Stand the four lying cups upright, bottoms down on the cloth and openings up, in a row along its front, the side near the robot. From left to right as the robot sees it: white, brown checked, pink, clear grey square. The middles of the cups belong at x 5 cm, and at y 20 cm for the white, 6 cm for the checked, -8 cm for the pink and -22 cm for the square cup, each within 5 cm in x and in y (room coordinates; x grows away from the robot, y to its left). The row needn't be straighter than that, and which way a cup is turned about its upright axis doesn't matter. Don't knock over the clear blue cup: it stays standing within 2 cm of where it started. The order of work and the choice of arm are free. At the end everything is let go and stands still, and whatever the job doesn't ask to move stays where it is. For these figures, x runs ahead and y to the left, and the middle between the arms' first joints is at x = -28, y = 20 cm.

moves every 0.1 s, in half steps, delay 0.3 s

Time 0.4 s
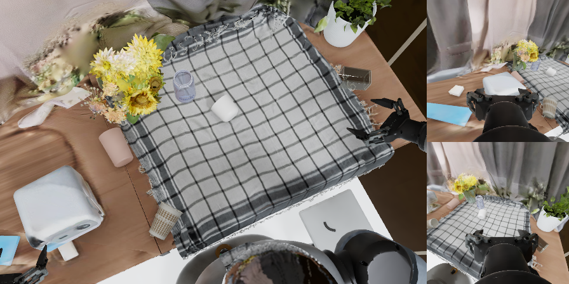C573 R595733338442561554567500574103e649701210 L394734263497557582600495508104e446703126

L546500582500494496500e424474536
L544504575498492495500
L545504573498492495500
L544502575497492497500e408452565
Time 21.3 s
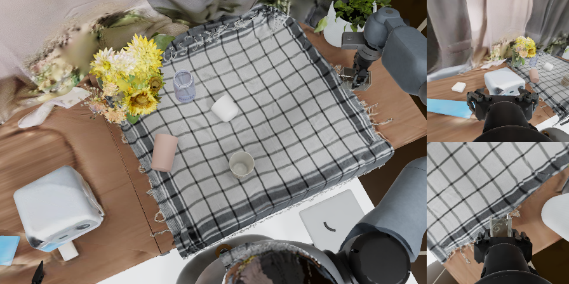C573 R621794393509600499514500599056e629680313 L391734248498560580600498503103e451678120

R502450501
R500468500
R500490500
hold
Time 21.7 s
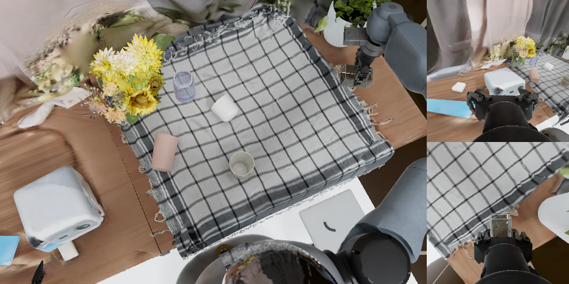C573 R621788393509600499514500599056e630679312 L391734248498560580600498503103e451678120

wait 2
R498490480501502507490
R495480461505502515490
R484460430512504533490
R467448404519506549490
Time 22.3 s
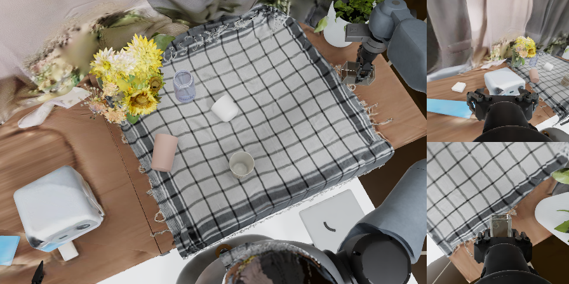C573 R621785392508600499514500599056e633677309 L391734248498560580600498503103e451678120

R460452394522510557490
R448460400525510558490
R440470414525510558490
R444478422523510559490
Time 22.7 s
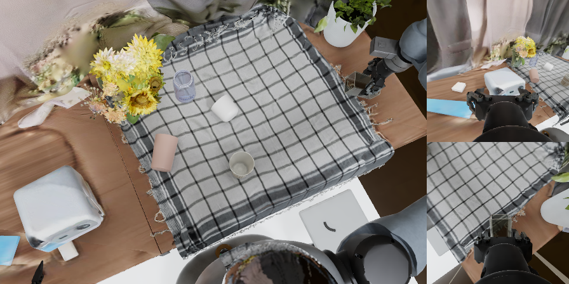C573 R619778377483598509520495598056e649678287 L391734248498560580600498503103e451678120

R441490430520510560490
R444498437518512560490
R441508445517510559490
R440512451516508561490
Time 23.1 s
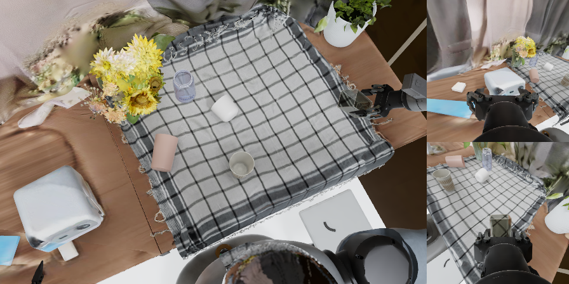C573 R608772360445578528532489594056e659683257 L391734248498560580600498503103e451678120

R447520461514506556490
R456528471512506548490
R458534480511504541490e481600499
R461542484511502537490e467638475
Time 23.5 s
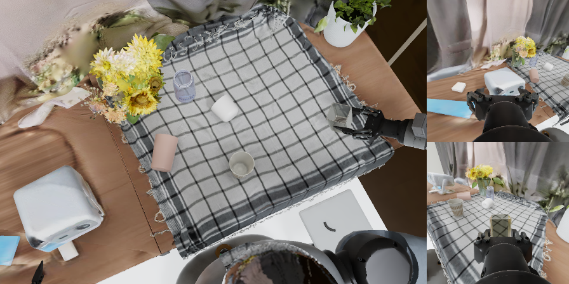C573 R595773349419543540542493591056e659689246 L391734248498560580600498503103e451678120

R476538496509502525490
R489536506505502513490
R500524511e471570477
R503522503e470564468
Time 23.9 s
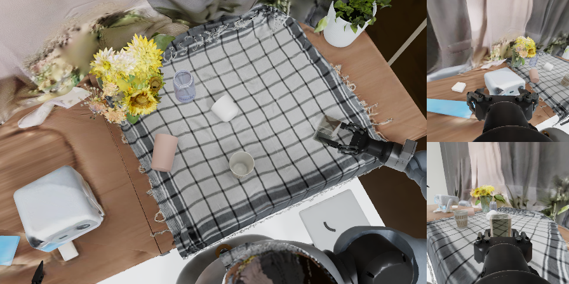C573 R586780344411515544544500590056e656707245 L391734248498560580600498503103e451678120

R507506509
R504496510
R502496505
R503496503
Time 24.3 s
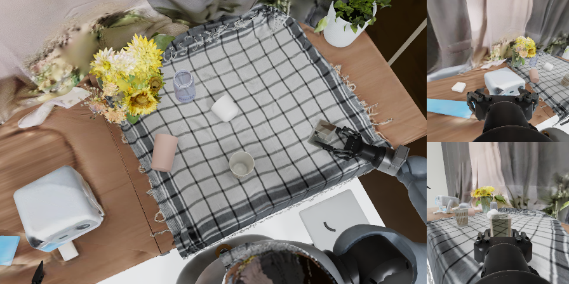C573 R585786344411511544544500590056e650719242 L391734248498560580600498503103e451678120

R503498503
R501498503
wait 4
R500500500500500500539
R500502500500500500539
R500502500500500500535e490518487
R500502500498500499516e490518487
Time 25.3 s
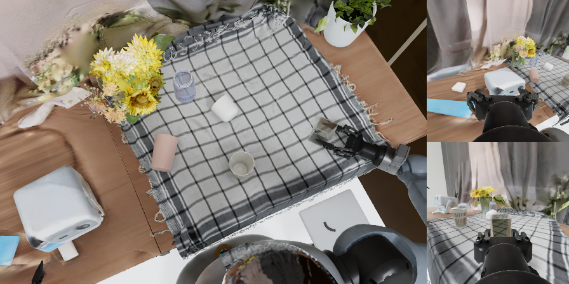C573 R585785345411511545545499589058e650720242 L391734248498560580600498503103e451678120

hold
hold
hold
hold
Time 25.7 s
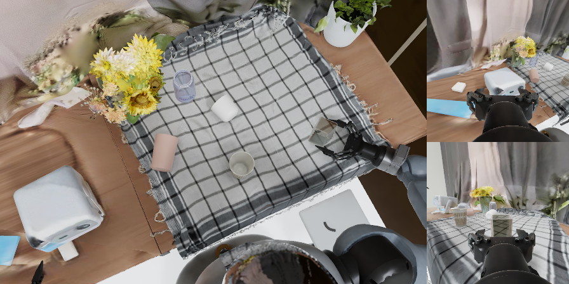C573 R585786345411511545545500589095e649722240 L391734248498560580600498503103e451678120

hold
hold
hold
hold
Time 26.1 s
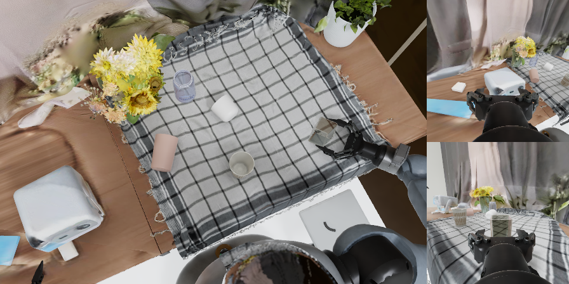C573 R585786345411511545545500589095e649722241 L391734248498560580600498503103e451678120

R498476499493492497500
R494454500487486495500
R469428517474478485500e536426543
R444422524461472479500e536410574
R413432546460474477500
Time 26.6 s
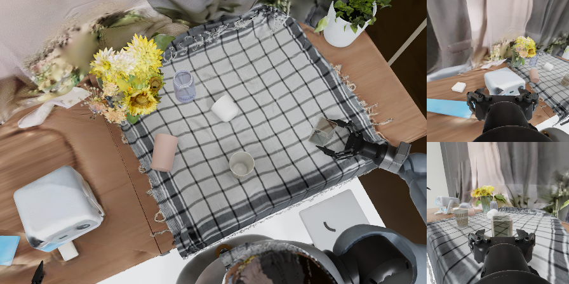C573 R585783344410514541542503591095e650718243 L391734248498560580600498503103e451678120

R397464554459480474500
R406492543468488478500
R426500536480494481500
R438514528482500482500
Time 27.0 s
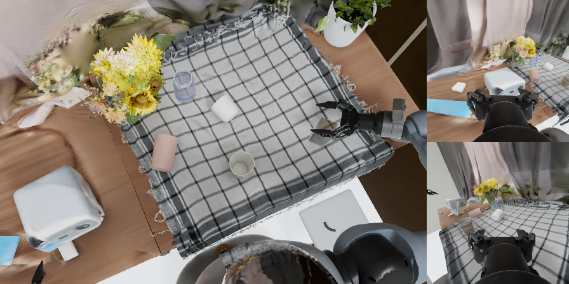C573 R573771352409536520530524592095e656703258 L391734248498560580600498503103e451678120

R437508532484500482500
R424506536484502480500
R417510539485504479500
R420504531489504480500
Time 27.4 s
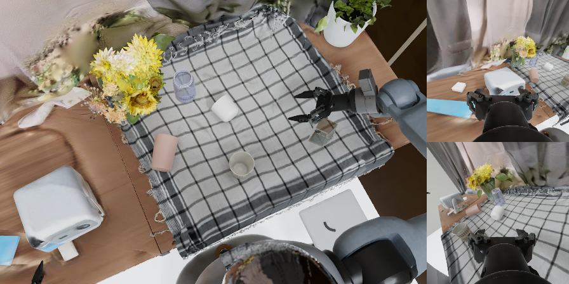C573 R559772359415552509532536588095e653699275 L391734248498560580600498503103e451678120

R428506526491504479500
R447506519494502482500e479456567
R463504511495502485500
R478506510495504485500
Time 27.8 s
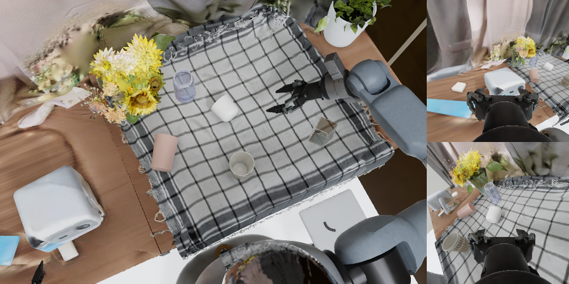C573 R544775365425566505541539582095e645710285 L391734248498560580600498503103e451678120

R475506507497502486500
R480504507499502487500
R480502507499502487500
R479504504497502486500
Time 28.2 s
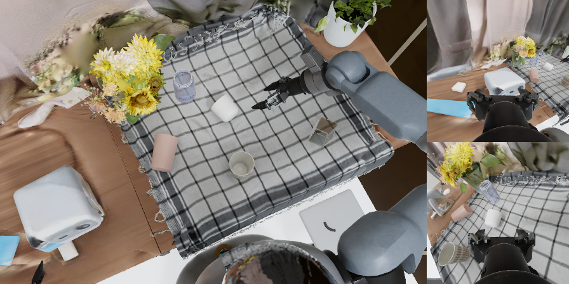C573 R535776368432573504547538580095e641700296 L391734248498560580600498503103e451678120

R476504505497502486500
R474504504498504484500
R474502504499504482500
R469500502498504478500
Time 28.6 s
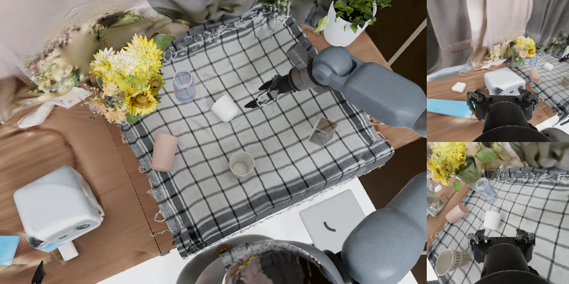C573 R531777369439579504552536578095e636689305 L391734248498560580600498503103e451678120

R466500503498506473500e419406559
R463498500499506467500e395392560
R465496501499508465500
R465492501500508463500
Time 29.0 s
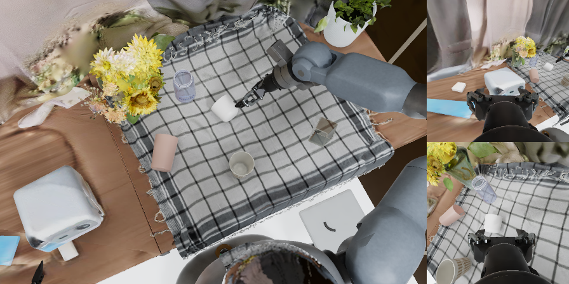C573 R524778369451587504560530574095e625676315 L391734248498560580600498503103e451678120

R470492500499510461500e337392527
R473488502503510462500e328396508
R481486509503510467500
R492490510501506477500
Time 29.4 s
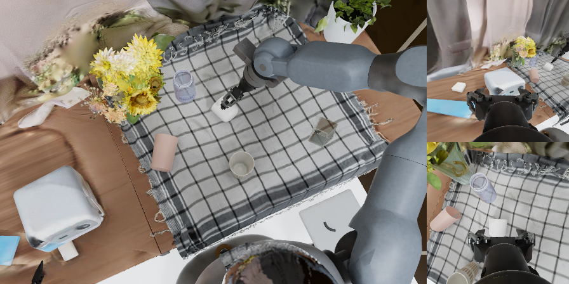C573 R515778366474596504570516570095e600656325 L391734248498560580600498503103e451678120

R498492514504504484500
R506496511503504493500
R506498507e486492496
R507500505
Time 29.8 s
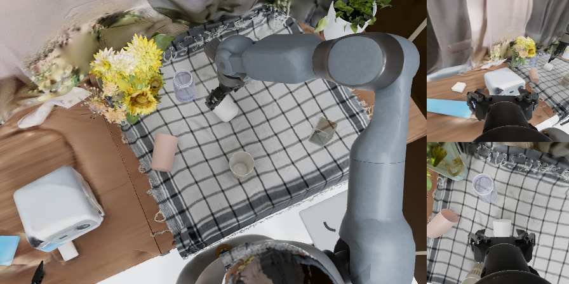C573 R510776366493600504575502566095e571641324 L391734248498560580600498503103e451678120

R504498506
R502500505
hold
hold
